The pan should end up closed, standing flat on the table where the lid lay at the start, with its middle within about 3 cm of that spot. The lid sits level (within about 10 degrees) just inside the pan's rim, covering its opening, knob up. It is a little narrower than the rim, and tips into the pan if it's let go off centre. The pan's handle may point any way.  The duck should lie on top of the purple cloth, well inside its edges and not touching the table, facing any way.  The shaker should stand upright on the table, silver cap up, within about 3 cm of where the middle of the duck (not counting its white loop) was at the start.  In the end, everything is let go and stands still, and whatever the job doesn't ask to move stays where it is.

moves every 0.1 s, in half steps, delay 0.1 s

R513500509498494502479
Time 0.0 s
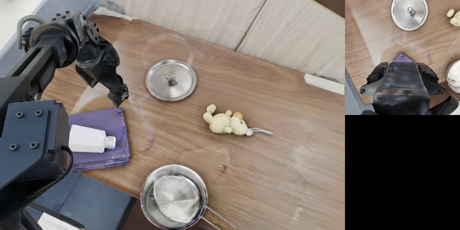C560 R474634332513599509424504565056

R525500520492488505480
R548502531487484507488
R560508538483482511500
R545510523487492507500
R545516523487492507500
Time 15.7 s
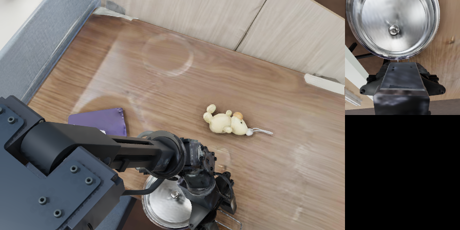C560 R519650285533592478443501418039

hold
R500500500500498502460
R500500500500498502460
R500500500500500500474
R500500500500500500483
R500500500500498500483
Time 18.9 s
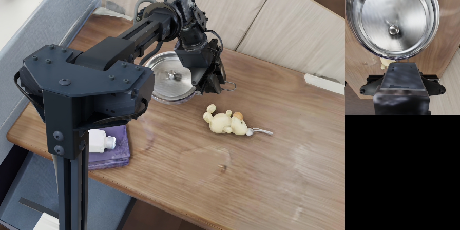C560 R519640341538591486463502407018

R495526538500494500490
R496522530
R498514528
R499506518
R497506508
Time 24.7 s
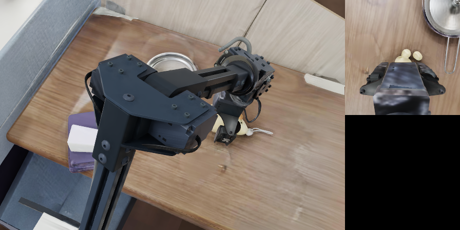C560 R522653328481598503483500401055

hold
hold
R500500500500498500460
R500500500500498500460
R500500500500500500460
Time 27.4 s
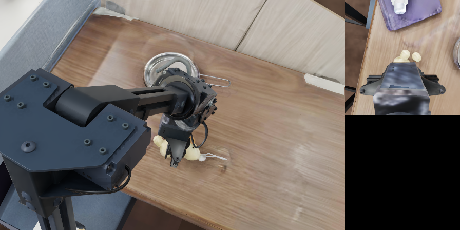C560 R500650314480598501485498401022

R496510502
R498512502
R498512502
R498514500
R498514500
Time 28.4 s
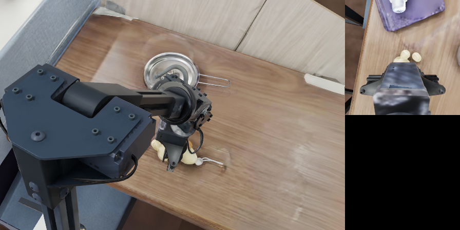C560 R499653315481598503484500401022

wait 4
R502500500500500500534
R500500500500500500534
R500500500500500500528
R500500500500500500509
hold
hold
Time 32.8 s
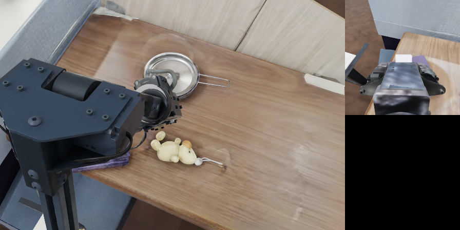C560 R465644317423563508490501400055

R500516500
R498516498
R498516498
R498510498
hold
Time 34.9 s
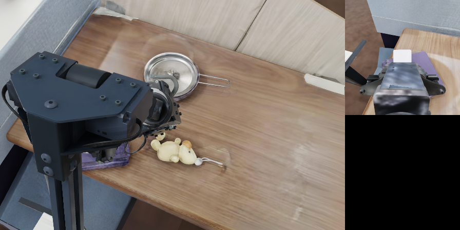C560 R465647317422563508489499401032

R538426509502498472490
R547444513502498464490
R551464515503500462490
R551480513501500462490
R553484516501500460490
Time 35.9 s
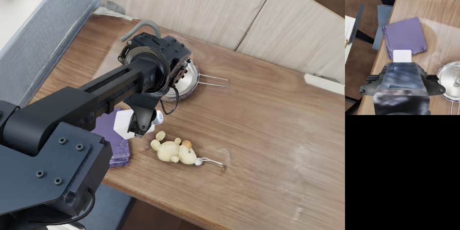C560 R487635320470595500491497400032

R553494518501500460490
R551494517501498460490
R551496517501498462490
R549496515501498462490
R549498515499500462490
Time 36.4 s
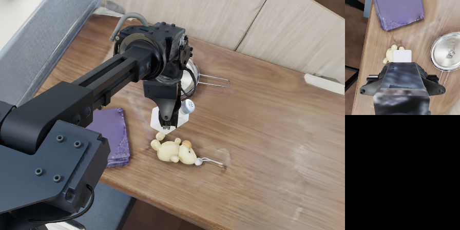C560 R501633322504600498491499400032

R547504515499498462490
R547508517499498462490
R543514515499498462490
R541518515499498462490
R539526513496496464490
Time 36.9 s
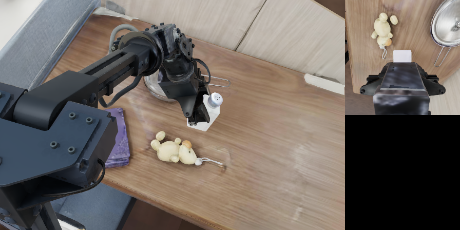C560 R514635325538592496490499400032

R537532511496496464490
R533530510496498466490
R526528506496498474490
R520524507495498480490
R510516505499498488490
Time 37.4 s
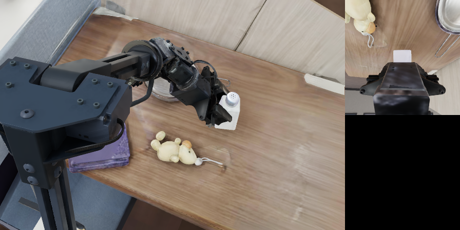C560 R523640328564577494491500400032

R502516502
R500516502
R498518502
R498518502
R498518502
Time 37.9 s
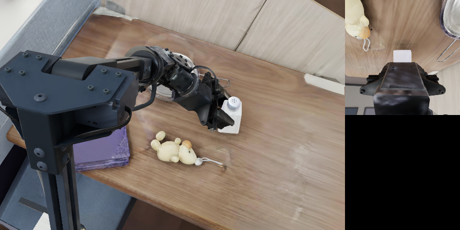C560 R524644328566574494491500400032

R498518502
R498512502
R498508502
R498502504
R498500504
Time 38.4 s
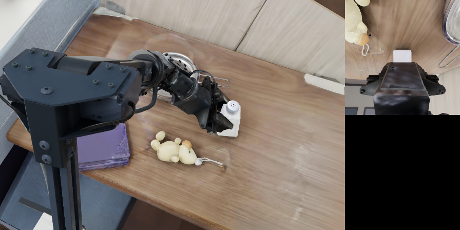C560 R524646328566574494491500400032

hold
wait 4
R500500500500500500525
R500500500500500500525
R500502500500500500521
hold
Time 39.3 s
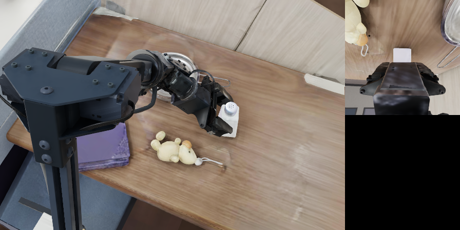C560 R524646328567574494492500400053

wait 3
R494480500
R488460501
R476432502
R470406502
R464400500502500502500
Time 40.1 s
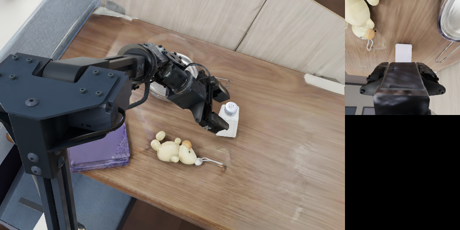C560 R521640328566575493492497400055

R460400495504502504500
R453428477505504510500
R447456458507506519500
R457474461505504516500
R463506459501504518500
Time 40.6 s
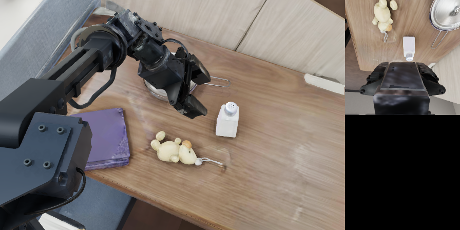C560 R511624323559580494489501401055

R461534459503506522500
R468534468501506520500
R479534483503504516500
R487538489505504514500
R489540487501504512500
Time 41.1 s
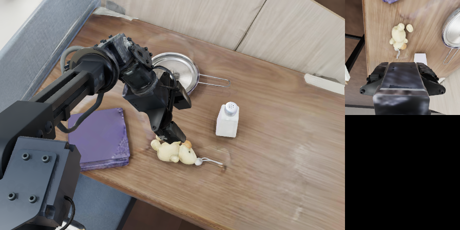C560 R503631316546588493486500401055

R493534489501504510500
R495528492499504508500
R498522494500504506500
R500520496
R500520496
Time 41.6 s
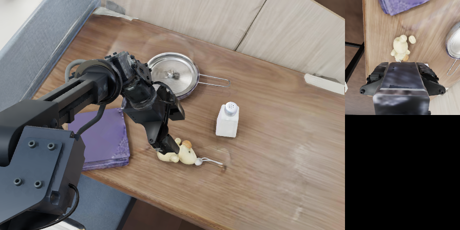C560 R501638315541591495486500401055

R500518496
R502516496
R502516496
R500512498
R502506496
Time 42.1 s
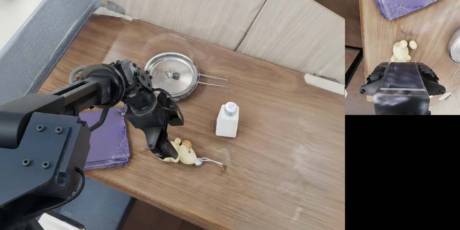C560 R501642315539592494484500401055

hold
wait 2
R501508492500506500500
R499516486500512500500
R499524490498508500500
R500528496
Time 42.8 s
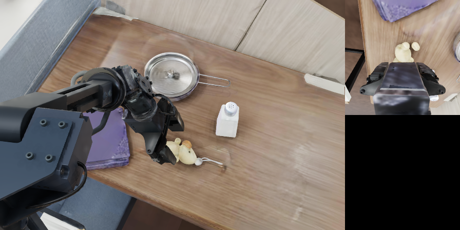C560 R501644314539592493479501402055

R500526498
R498524498
R498518498
R498516500
R498516498
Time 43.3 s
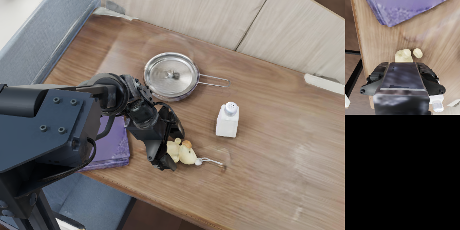C560 R501650313538592492479500402055

R498516498
R498514500
R500508500
hold
hold
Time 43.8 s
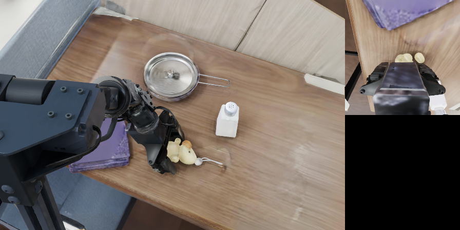C560 R501653313538592491478500402055

hold
R498500500500498500460
R500500500500498500460
R500500500500498500460
R500500500500500500476
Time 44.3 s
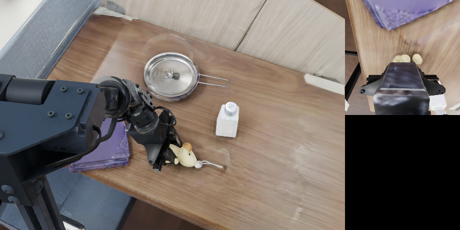C560 R501653313538592491478500402023

R500500500500500500478
R500500500500498500478
R500500500500500500478
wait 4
R490478501
R482456503
R457454509
R439462516
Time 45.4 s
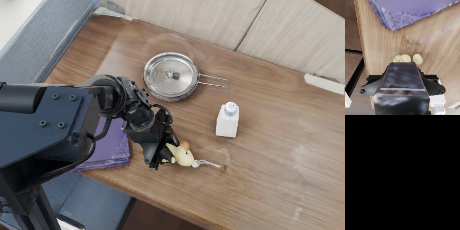C560 R499649312539592490479498402022

R428468521
R424476521
R423484519
R421488519
R425496515500498498490
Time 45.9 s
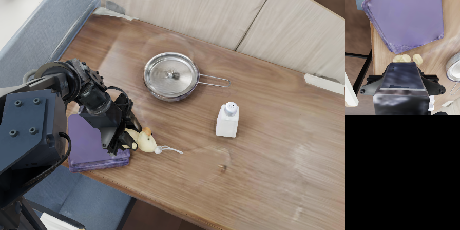C560 R483644317539592491479500402022

R433502511
R445508508
R458506505
R466504504
R478502503
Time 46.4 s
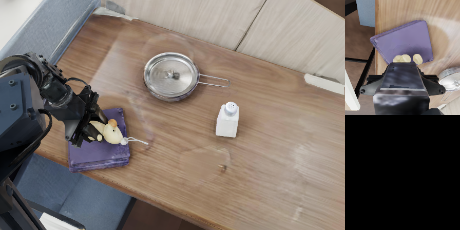C560 R469645320540592493481501402022

R488508499
R496514498
R498514498
R498516498
R496516500
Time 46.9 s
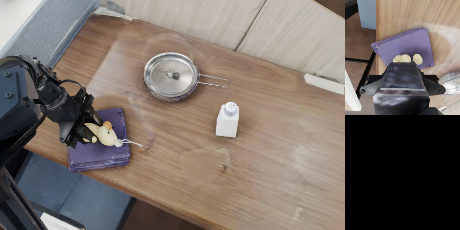C560 R468647320540591492480500402022

R498516500
R498512500
R498506500
hold
hold
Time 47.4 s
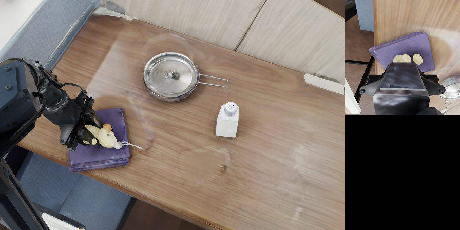C560 R467649320540591492479500402022

hold
R498500500500502500535
R498500500500500500535
R498500500500500500528
R500500500500500500509
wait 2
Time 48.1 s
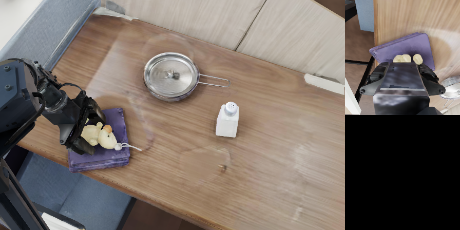C560 R467649320540591492479500402055

hold
R498474504502500502500
R494450506
R500424502
R504406506
R504436504
R500474502
R502492498
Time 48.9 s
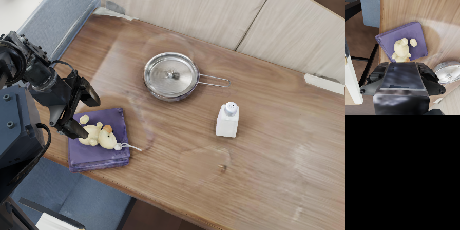C560 R467636321540591493480501402055

R502494498
R502494498
R502494498
R502496500
hold
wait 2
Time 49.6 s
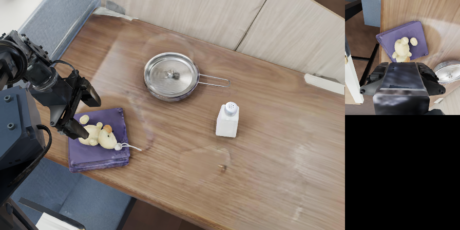C560 R467635321540591492480500402055

hold
hold
hold
hold
hold
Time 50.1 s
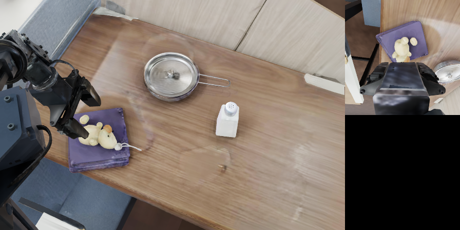C560 R467635321540591492480500402055

hold
hold
hold
hold
hold
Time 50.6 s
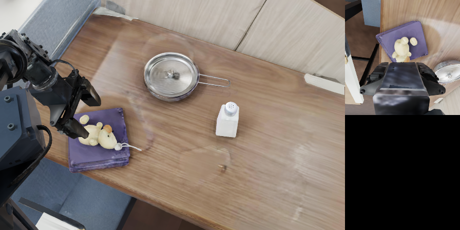C560 R467635321540591492480501402055

done
